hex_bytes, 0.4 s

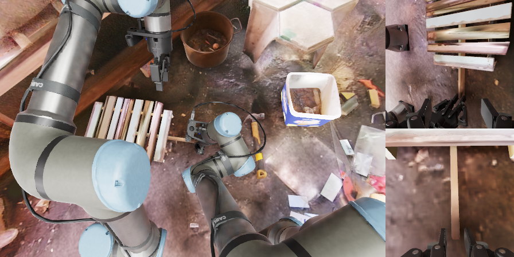R -44 868 196, -39 92 6, 16 0 99, 26. L -147 625 344, -9 83 -56, 13 56 82, 66. Camera 897, -6 96 28, 100 7 0

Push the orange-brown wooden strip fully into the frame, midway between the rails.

70E800788801A017FFFE98008008008008008003F7
